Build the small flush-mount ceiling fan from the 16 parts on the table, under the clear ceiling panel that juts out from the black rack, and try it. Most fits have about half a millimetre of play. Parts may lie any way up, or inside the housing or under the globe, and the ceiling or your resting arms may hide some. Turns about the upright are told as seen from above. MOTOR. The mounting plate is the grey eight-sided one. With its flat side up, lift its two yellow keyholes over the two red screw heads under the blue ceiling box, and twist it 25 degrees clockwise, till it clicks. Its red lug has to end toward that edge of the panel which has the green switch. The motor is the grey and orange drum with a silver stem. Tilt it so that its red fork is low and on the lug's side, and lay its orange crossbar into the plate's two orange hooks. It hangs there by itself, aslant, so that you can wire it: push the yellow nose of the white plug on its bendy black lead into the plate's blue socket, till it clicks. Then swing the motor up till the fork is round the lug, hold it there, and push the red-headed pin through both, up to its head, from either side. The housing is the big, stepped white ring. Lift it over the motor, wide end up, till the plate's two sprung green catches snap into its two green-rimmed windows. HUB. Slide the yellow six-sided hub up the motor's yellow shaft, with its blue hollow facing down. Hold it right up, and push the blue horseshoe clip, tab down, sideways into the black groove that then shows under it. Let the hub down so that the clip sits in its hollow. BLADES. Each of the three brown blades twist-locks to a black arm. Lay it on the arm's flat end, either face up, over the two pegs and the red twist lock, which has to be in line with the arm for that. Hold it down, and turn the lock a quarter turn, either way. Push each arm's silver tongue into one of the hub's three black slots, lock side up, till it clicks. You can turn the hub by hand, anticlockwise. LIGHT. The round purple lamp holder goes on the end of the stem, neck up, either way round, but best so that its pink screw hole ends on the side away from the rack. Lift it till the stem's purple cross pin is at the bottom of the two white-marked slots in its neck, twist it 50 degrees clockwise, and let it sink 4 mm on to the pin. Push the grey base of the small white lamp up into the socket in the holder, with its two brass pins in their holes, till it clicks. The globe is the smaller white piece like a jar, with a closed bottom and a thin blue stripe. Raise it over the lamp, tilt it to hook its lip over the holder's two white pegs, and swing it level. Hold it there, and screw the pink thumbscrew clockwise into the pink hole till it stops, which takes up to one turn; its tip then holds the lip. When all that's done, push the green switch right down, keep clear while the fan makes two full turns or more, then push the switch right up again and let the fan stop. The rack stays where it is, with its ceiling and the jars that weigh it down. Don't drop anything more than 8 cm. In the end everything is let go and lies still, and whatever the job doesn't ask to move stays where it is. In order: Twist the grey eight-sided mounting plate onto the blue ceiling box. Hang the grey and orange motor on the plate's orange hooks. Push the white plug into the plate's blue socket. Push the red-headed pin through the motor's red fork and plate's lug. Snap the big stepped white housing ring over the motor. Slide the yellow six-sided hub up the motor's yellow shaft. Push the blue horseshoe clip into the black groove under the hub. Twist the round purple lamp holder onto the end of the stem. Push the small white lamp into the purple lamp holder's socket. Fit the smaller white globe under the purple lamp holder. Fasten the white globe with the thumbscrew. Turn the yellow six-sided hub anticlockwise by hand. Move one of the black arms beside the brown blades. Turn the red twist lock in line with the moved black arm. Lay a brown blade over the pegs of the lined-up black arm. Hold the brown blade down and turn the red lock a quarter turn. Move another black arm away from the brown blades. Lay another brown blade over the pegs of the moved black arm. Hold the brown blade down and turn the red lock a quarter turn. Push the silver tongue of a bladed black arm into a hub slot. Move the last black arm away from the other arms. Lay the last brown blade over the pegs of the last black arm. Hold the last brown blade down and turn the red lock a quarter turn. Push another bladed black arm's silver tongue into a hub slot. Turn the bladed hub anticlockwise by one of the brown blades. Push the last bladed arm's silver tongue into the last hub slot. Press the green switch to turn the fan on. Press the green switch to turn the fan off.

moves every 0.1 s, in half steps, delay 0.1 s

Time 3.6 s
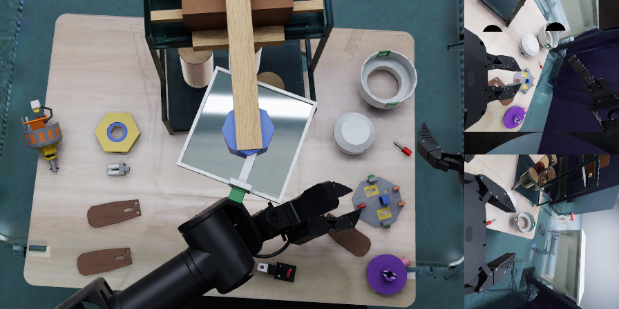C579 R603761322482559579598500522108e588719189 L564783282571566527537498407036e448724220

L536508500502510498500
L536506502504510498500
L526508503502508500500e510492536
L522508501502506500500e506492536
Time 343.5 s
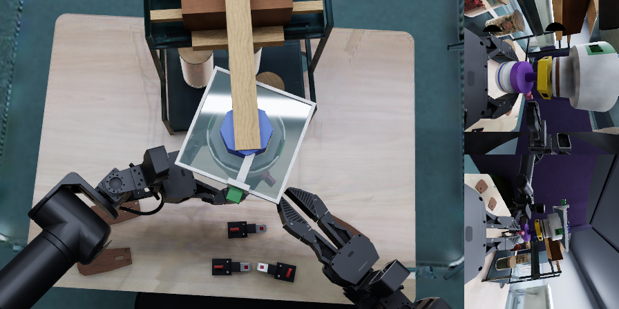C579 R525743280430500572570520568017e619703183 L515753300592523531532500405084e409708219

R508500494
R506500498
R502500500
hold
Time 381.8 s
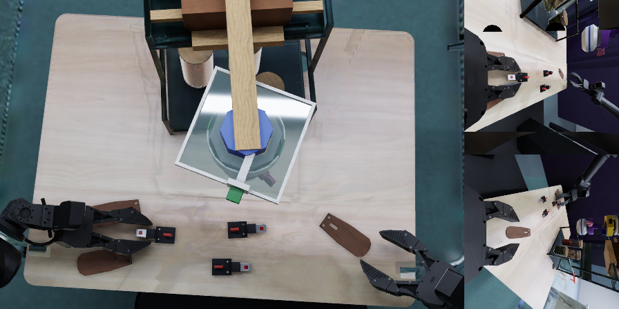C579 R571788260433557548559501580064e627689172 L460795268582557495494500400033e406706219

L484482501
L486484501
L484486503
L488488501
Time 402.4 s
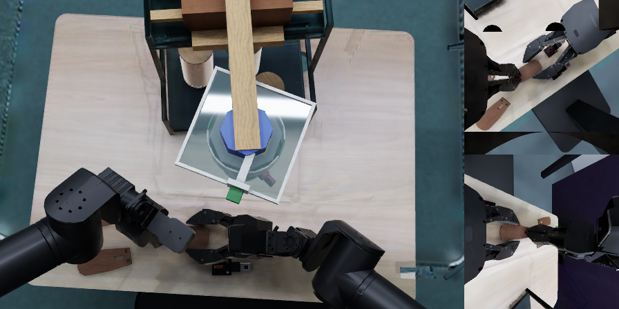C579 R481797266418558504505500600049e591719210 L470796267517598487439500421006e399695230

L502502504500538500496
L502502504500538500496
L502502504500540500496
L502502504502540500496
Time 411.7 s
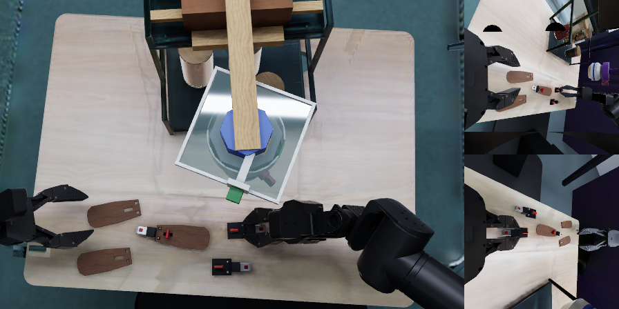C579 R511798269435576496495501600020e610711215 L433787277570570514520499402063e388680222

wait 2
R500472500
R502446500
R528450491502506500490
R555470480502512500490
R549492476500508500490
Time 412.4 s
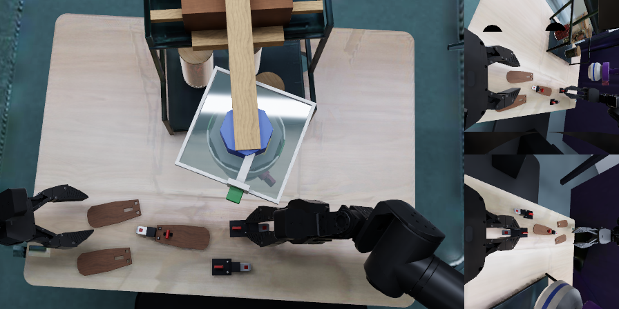C579 R514790269435576499498500600020e615708212 L433787277570570514520499402063e388680222

R549498476500508500490
R557498475502510502490
R575504467500512500490
R549504476498508498490
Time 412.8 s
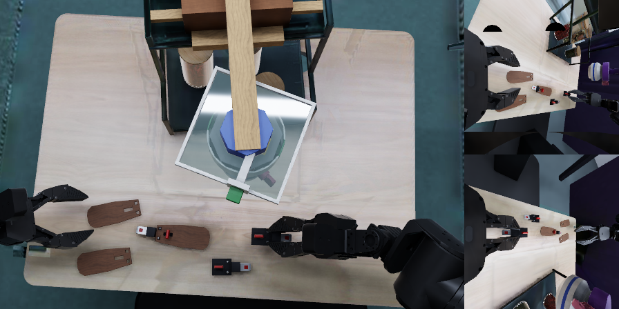C579 R525789264434575504506499600020e623702205 L433787277570570514520499402063e388680222

R547502476500508500490
R555498476502510502490
R575506467500512498490e547442480
R547502476500506500490e532460493
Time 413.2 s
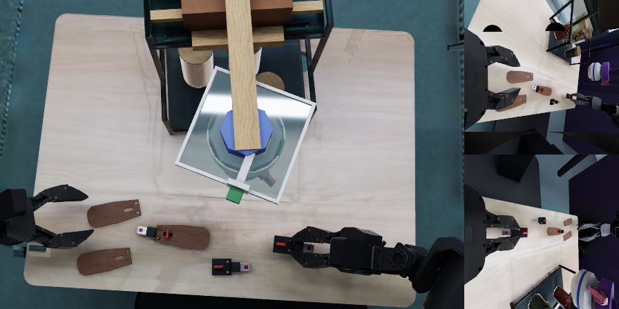C579 R536789260435575510513499599020e630695200 L433787277570570514520499402063e388680222

R543504476500504500490
R543506478500508500490
R551510478498508498490
R539506480498506500490
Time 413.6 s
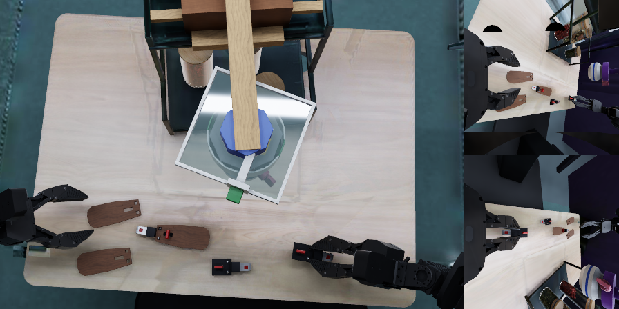C579 R544790256435575514519498598020e636688197 L433787277570570514520499402063e388680222

R529504487
R518512491
R510516498500502500490
R504518498
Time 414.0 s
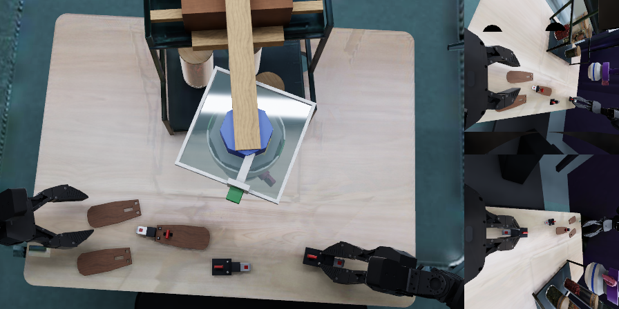C579 R549791254435575515521499598020e637685196 L433787277570570514520499402063e388680222

R500514496
R500512496
R502510498
R502510498
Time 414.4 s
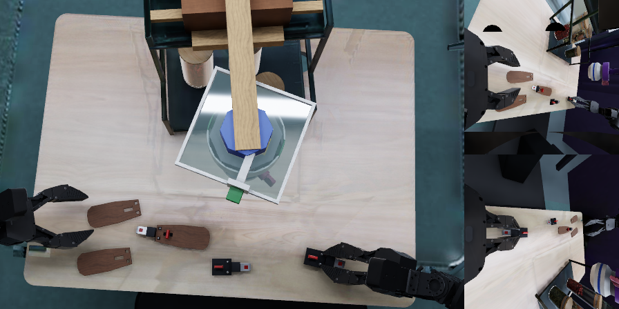C579 R550794254435575515522499598020e636687196 L433787277570570514520499402063e388680222

R500510498
R498506498
hold
hold
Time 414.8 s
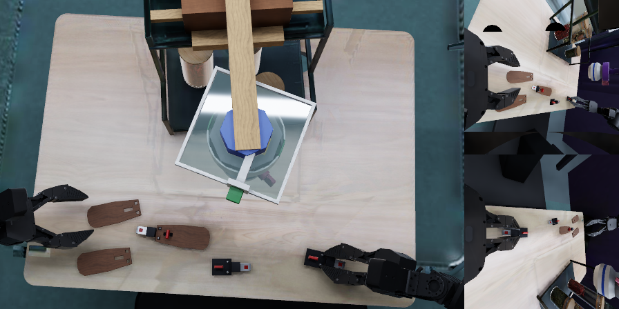C579 R550796253435575515522499598020e635688196 L433787277570570514520499402063e388680222

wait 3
R500506500
R500512500
R502514500
R500514500
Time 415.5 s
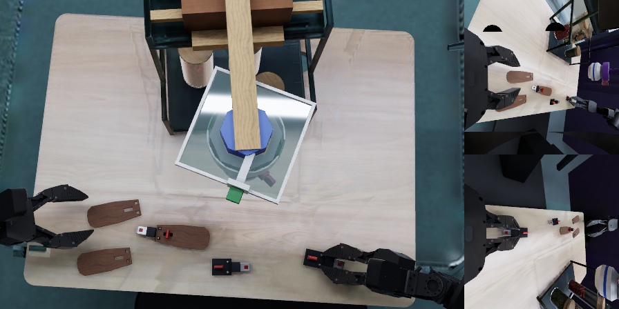C579 R550797253435574515521499598020e635688196 L433787277570570514520499402063e388680222

R500508500
R500500500
R500500500
hold
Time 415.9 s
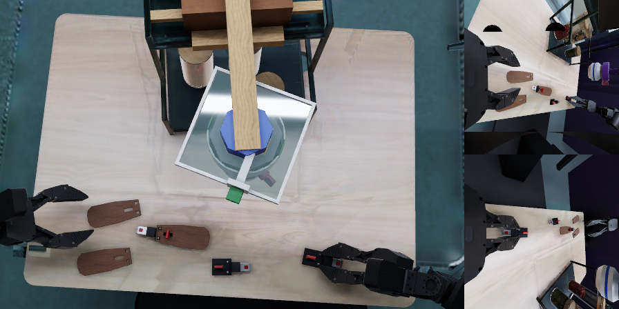C579 R550798254435574515521499598020e634689196 L433787277570570514520499402063e388680222

hold
hold
hold
R500500500500500502514
hold
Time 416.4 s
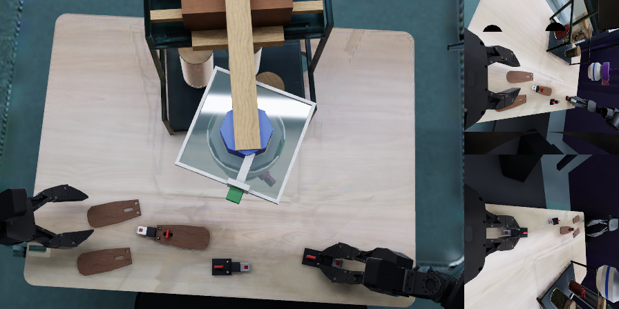C579 R550798254435574515521499598020e634689196 L433787277570570514520499402063e388680222

R502500500500500500512
R500498500500500500505
R510482498500500500505
R520470495
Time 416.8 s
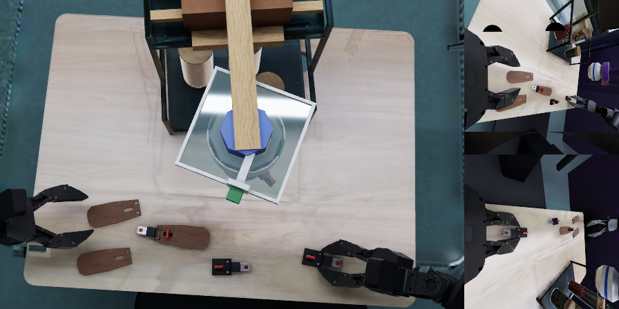C579 R550797254434574515521499598032e635689196 L433787277570570514520499402063e388680222

R522474497
R516478497
R514480497
R512482497
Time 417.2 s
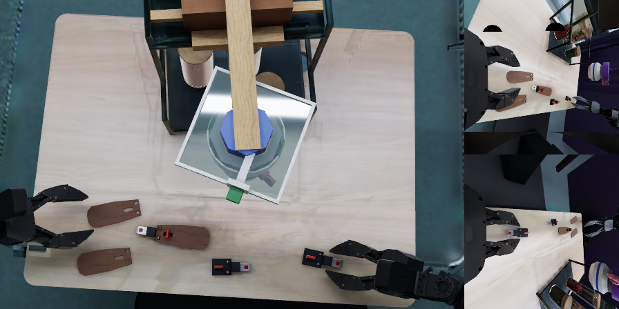C579 R553792253435574515521499598035e638684196 L433787277570570514520499402063e388680222

R510484498
R508486498
R508488500
R508490500
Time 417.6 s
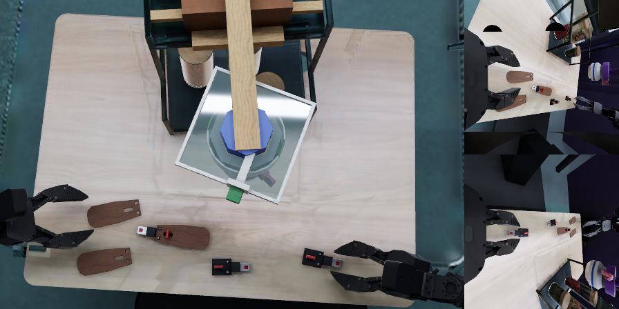C579 R555789252435574515521499598035e640680197 L433787277570570514520499402063e388680222

R508490500
R508490500
R504492500
R502496502
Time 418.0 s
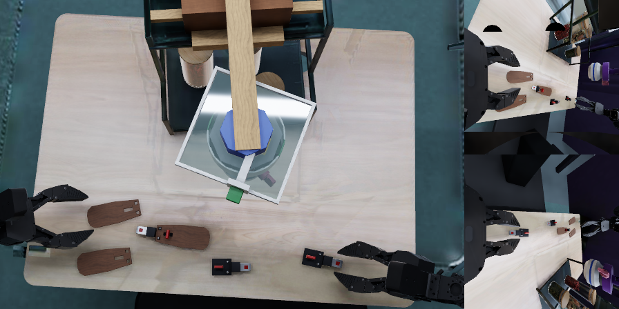C579 R556788252435574515521499598035e641678197 L433787277570570514520499402063e388680222

hold
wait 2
L512514503
L522526505
L522520507
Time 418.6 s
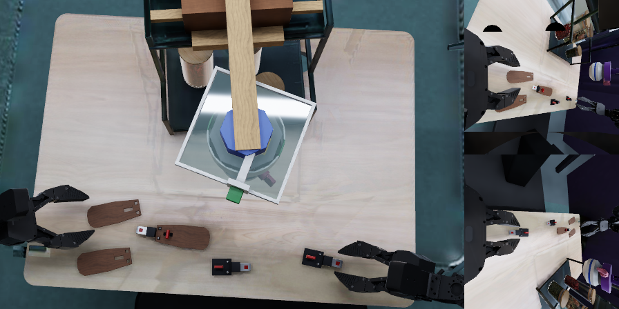C579 R556787252435574515521499598035e641678197 L434789277570570514520499402063e389681222

L514516507502498500496
L512518507502498500495
L518518505
L514514505
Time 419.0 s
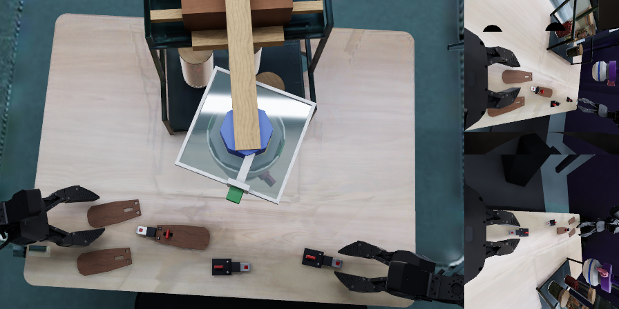C579 R556787252435574515521499598035e641677197 L438792277571569515521499402060e391685223

L508508506
L504508506
L502510504
L504510504
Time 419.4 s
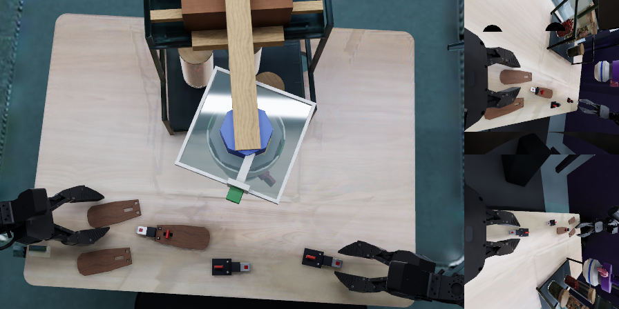C579 R556787252435574515521499598035e641677197 L439794278570569515521499402059e392687223

L504510504
L506510504
L504506504
L502500504
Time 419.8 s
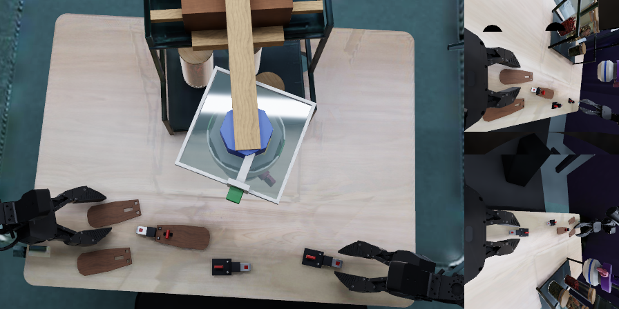C579 R556787252435574515521499598035e641677197 L440797278570570515521499402059e393689223

hold
hold
hold
hold
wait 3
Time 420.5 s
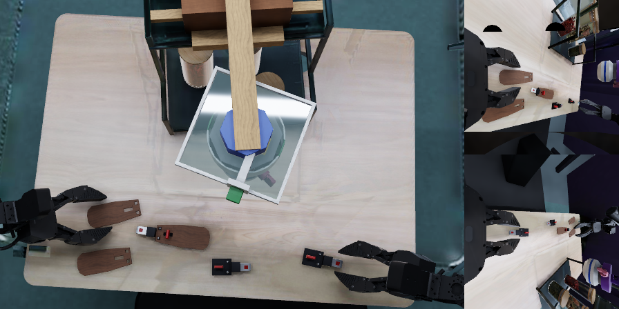C579 R556787252435574515521499598035e641677197 L440796278570569515521500402059e393690223

hold
L500506500
L500510500
L500510500
L498510500
L498510500
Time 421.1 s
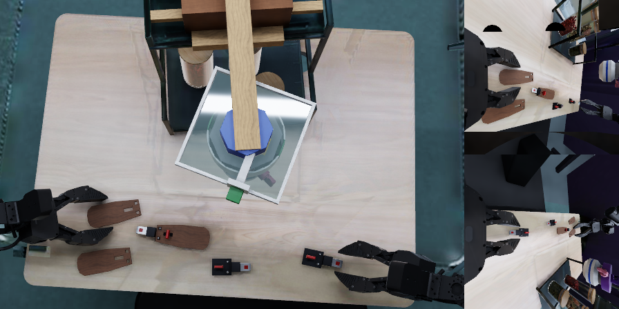C579 R556787252435574515521499598035e641677197 L440798278571569515521500402059e394691224

L500512500
L500500500
L500500500500500500500
L500498496
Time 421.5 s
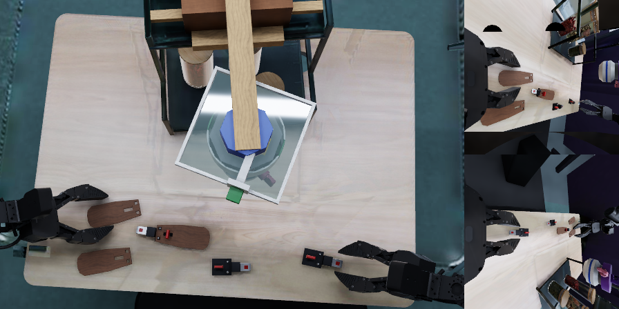C579 R556787252435574515521499598035e641677197 L440798279571569515521500402060e395692224

hold
hold
hold
L494498496500498500491
L490496496498498502491
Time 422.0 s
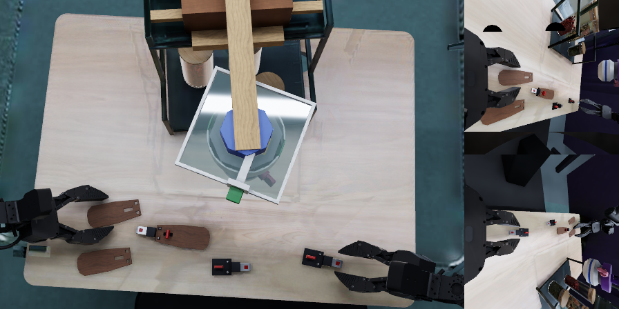C579 R556787252435574515521499598035e641677197 L440798279571569515520500402058e395692224

L494496496498498502484
L498498500500498500488
L500500498500500498482
L500500498500500500487
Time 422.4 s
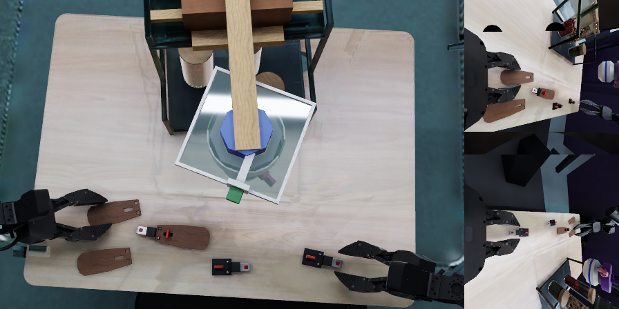C579 R556787252435574515521499598035e641677197 L439797278571569515521500402045e394690223

L500500500500500500488
L500500498500500500488
L500502500
hold
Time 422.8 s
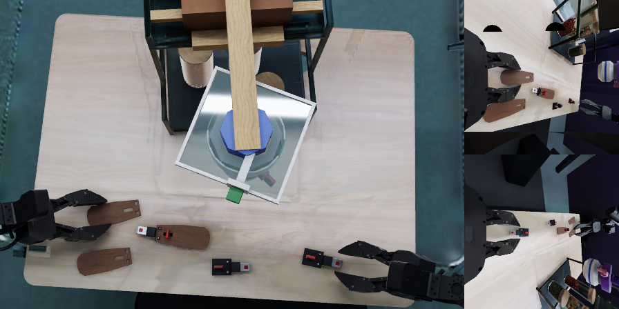C579 R556787252435574515521499598035e641678197 L439797278571569515521500402045e393689223

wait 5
R490496500497500488500 L500474500
R478492503495502476500 L498450500
R462478510495500476500 L518438493502500504490
R462478510495500478500 L545444484506498510490
R470482509497498488500 L547458478504502506490
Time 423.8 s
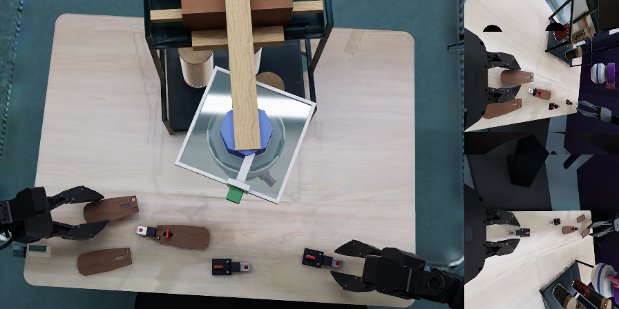C579 R554787253448585512523500597035e640679199 L440789279568571519524503403045e388680222

R470484507498498490500 L555472476500506502490
R478492505497500484500 L561480485502504502490
R468484507497500486500 L573472487504504502490
R476488505498500492500 L573476487502506502490
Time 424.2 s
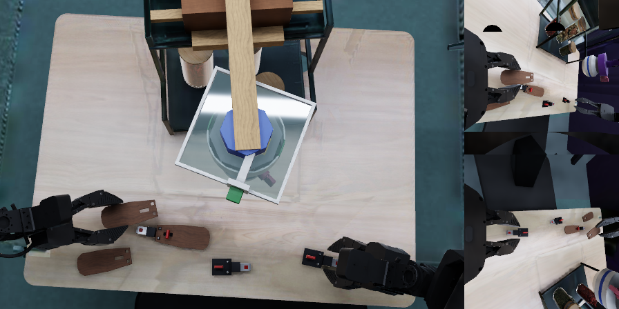C579 R551785253458590510523500597035e637686200 L451783276566573519522506403045e385672221

R484490507 L578476489502508500490
R494496502 L576478495502508500490
R496498500 L578480493500508500490
R496498500 L578484493500510500490
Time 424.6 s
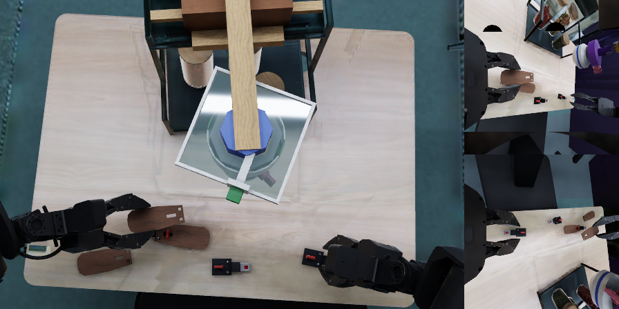C579 R549784254460591509523500597035e635689202 L465780274565574516517507402045e385671222

R496498500 L580484492502510498490
L578486493502510498490
L578490491500510498490
L576492491500510498490
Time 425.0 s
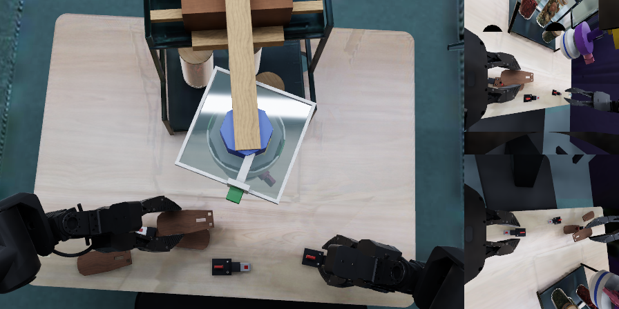C579 R548784254460591509523500597035e635689202 L480779272566574512510507401045e387677223

L576496489498512496490
L575500485498512496490
L573502485498512498490
L573504481498514498490e534556504
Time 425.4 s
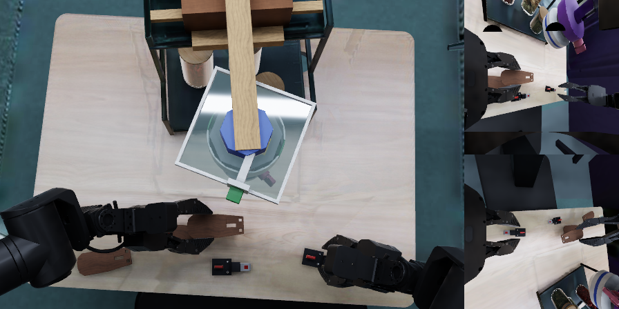C579 R548784254460591509523500597035e635689202 L494779270567574506503506400045e392686225

L575506481498514496490e540558504
L571508481496512496490
L565518481496512498490
L565522479496514498490
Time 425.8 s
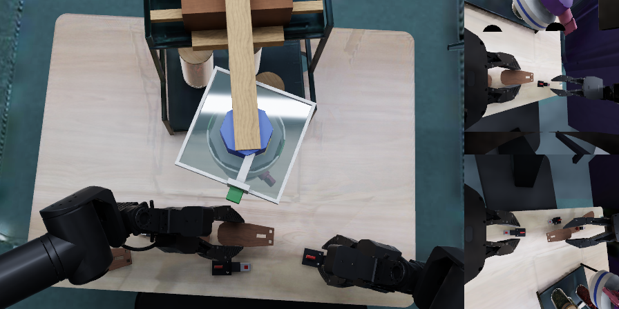C579 R548784254460591509523500597035e635689202 L509781266569573499493505400045e399696227

L559522477496514498490
L535514486496508500490
L525514487496506500490
L525516487498508500490
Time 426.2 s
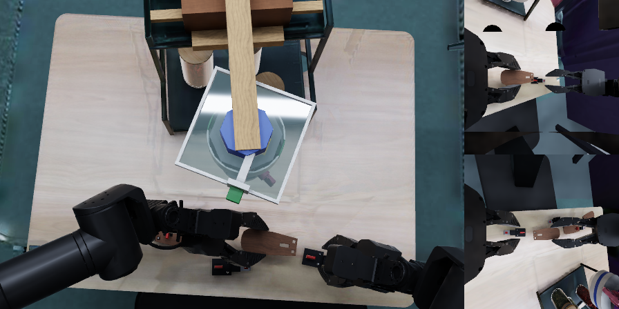C579 R548784254460591509523500597035e635689202 L519784263569572492486502401045e407703230

L529516485498508498490
L524512489498506498490
L516512489498506500490
L514508491
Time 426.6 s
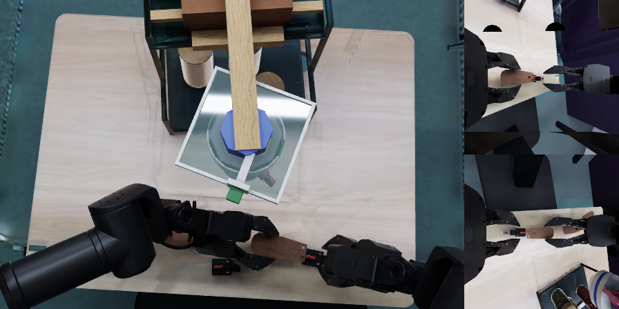C579 R548784254460591509523500597035e635689202 L524787261569571488481501402045e411706231

L512506493498504498490
L510506494
L508506494
L510504494500504500490
